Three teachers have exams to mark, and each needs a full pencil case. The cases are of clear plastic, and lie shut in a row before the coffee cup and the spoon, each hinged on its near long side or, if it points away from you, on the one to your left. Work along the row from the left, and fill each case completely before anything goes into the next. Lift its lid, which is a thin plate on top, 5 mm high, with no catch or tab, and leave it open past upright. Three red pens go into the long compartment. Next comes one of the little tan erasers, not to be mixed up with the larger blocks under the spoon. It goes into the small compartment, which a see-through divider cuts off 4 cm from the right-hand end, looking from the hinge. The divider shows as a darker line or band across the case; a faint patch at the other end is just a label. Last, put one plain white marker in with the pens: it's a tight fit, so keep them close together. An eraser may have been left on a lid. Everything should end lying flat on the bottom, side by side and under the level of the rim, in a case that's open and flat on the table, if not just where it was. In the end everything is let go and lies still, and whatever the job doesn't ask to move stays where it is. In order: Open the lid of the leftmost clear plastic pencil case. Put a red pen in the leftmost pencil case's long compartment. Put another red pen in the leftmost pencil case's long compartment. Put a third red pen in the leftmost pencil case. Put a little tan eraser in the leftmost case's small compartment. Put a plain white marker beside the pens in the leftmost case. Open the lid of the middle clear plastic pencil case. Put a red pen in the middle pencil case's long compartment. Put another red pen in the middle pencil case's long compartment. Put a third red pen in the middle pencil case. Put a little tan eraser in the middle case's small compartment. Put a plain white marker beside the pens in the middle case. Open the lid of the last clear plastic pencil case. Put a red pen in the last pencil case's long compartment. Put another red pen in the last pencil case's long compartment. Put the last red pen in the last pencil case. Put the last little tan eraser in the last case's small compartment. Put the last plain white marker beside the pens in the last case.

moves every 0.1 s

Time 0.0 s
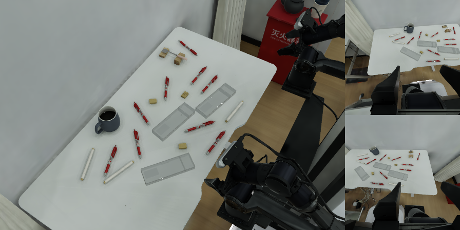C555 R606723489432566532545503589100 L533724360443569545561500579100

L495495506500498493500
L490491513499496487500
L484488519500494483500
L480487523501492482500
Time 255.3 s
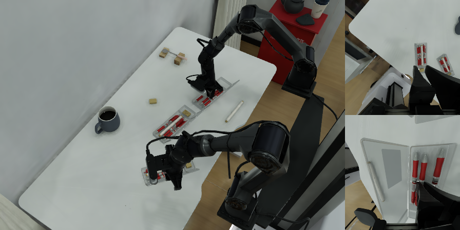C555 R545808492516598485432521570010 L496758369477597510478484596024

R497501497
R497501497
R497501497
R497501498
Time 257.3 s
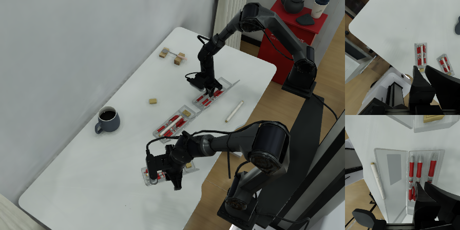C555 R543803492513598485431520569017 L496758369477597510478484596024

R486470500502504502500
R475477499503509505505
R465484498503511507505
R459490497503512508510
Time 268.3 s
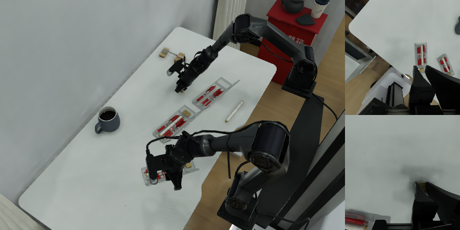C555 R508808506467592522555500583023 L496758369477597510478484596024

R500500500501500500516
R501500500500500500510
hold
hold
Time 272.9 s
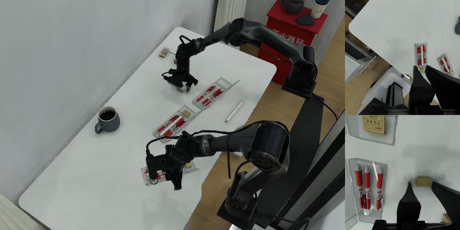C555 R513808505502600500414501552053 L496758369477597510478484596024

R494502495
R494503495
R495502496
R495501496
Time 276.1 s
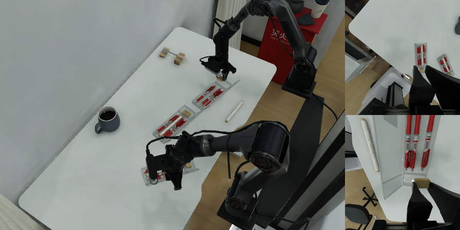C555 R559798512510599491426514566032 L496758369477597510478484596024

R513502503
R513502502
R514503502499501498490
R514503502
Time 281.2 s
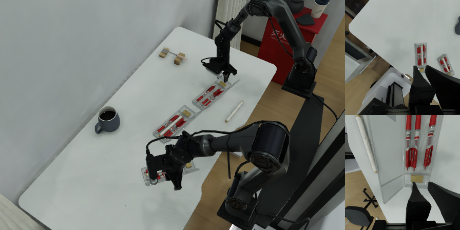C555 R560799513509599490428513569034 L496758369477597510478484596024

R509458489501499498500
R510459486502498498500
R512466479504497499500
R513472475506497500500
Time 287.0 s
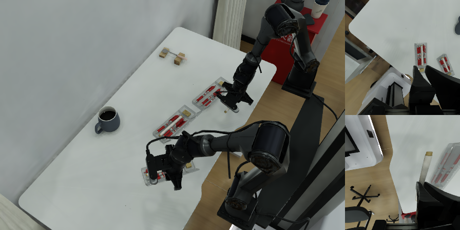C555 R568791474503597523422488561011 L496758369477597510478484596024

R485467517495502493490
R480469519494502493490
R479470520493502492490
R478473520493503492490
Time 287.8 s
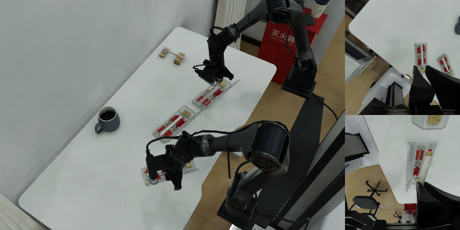C555 R550775489519598509427508568011 L496758369477597510478484596024

R480483519492502490490
R485491514493502491490
R489499510494502492490
R496511504496501495490
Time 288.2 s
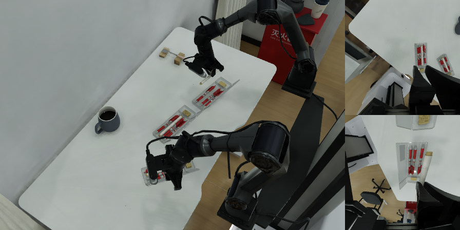C555 R543774495527596503430517569011 L496758369477597510478484596024

R500520500497500496490
R502525498498500498490
R500527498
R499527498
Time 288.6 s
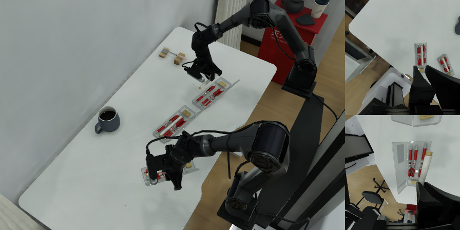C555 R543782496529596502430520569011 L496758369477597510478484596024

R501528498
R503518497
R503517497
R502516498
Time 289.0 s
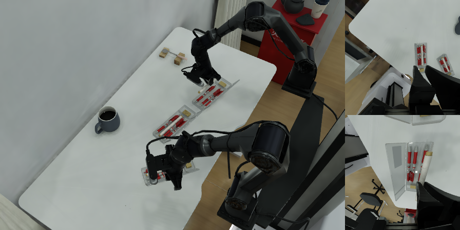C555 R543789496529596502430520569011 L496758369477597510478484596024

R502517498
R501511498
R500508498
R499507498
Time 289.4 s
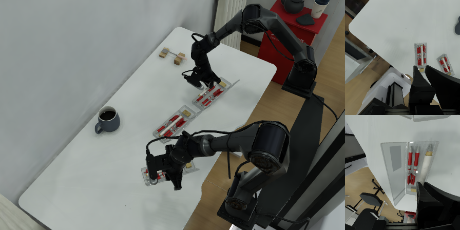C555 R544793496530596501430521569011 L496758369477597510478484596024

R499507499
R499507499
R499507499
R499507499
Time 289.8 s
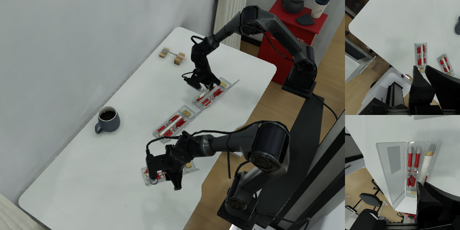C555 R544797495530595501430521568011 L496758369477597510478484596024

R499505499
R498502499
R498499499
R498498499
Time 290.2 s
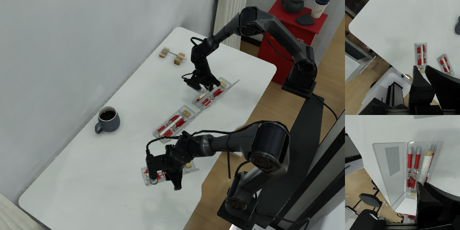C555 R544798495530596501430521568011 L496758369477597510478484596024

R499498499
R499498499
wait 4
R499506499500499501490
R499512498
R500514498
R501515498
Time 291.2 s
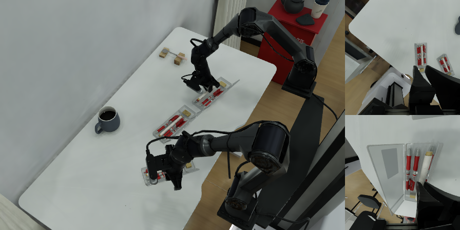C555 R543801495528596501430520568011 L496758369477597510478484596024

R501514498
R501512498
R500512498
R500509499
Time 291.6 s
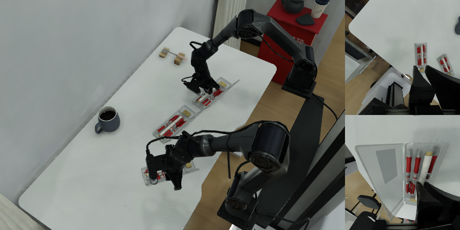C555 R543804495528596501430520568011 L496758369477597510478484596024

R500509499
R500509499
R501508499
R501505499
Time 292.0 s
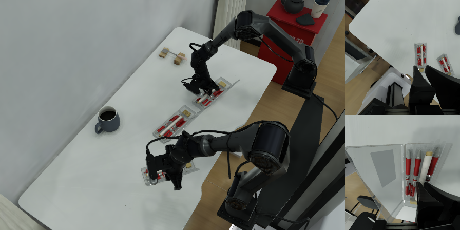C555 R543806495528596501430520568011 L496758369477597510478484596024

R501503499
R501503499
R501503499
R501503499
R501502499
hold
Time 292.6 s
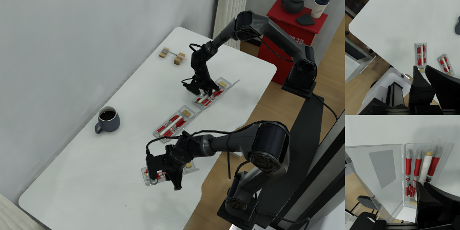C555 R543806495529596501430520569011 L496758369477597510478484596024

hold
hold
R500501499500499500514
R500501499500499500505
hold
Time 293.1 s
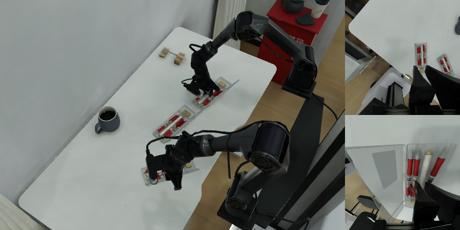C555 R543806495529596501430520568017 L496758369477597510478484596024

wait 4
R499496500
R499491500
R497482500
R496473499
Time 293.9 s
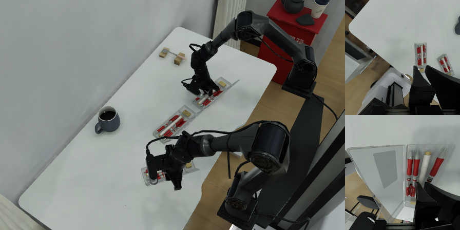C555 R543805495529596501430520568016 L496758369477597510478484596024

R497469499
R499469499
R501478499
R502486499
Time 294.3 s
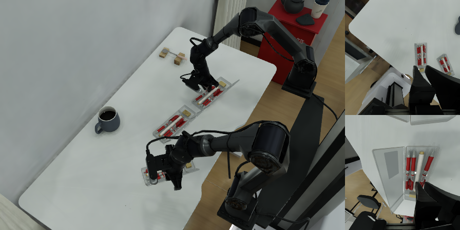C555 R541798495527596502429519568016 L496758369477597510478484596024

R504491499
R504492499
R504493499
R504493499
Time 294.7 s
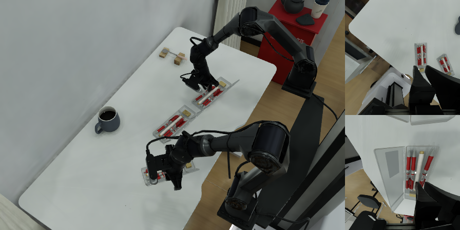C555 R542797495528596502429519568016 L496758369477597510478484596024

R504494499
R503496499
R502499499
hold
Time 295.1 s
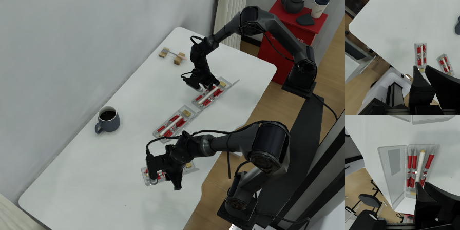C555 R542796495528596502430520568016 L496758369477597510478484596024

hold
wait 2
R505489499499500499516
R510479498499500499516
R516472497500500499528
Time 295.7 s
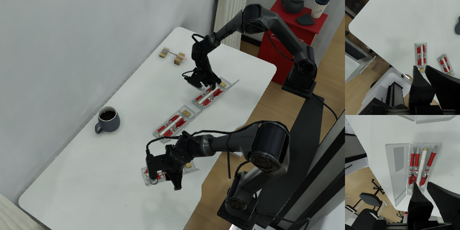C555 R544793494529596501429521568031 L496758369477597510478484596024

R519471497500501500521
R522472496500501500518
R522473496500501500510
R519474496500501500505
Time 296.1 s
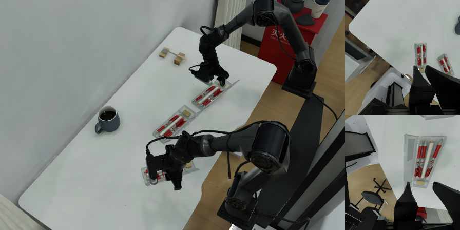C555 R551783493529596501429521568059 L496758369477597510478484596024

R517475497
R510484498
R505492499
R501498500
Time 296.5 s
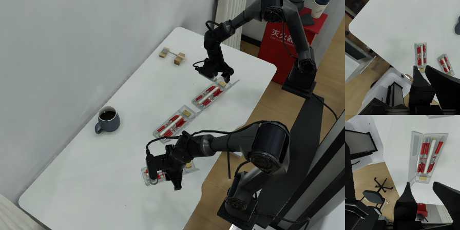C555 R555777492529596501430521568060 L496758369477597510478484596024

hold
hold
hold
hold
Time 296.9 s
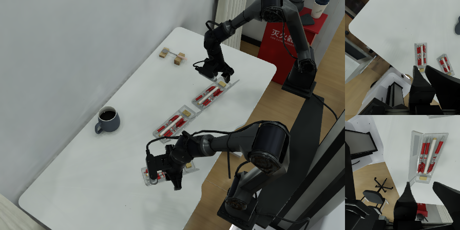C555 R555777492529596501430521568060 L496758369477597510478484596024

hold
hold
hold
hold
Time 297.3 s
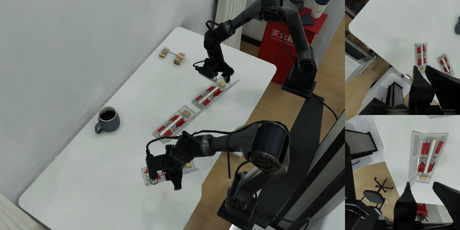C555 R555777492529596501430521568060 L496758369477597510478484596024

hold
hold
hold
hold
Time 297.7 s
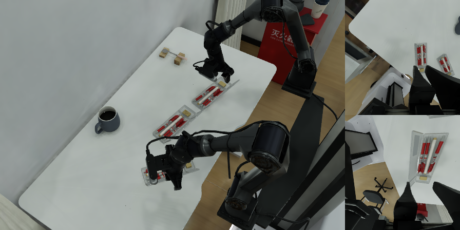C555 R555777492529596501430521568060 L496758369477597510478484596024

done
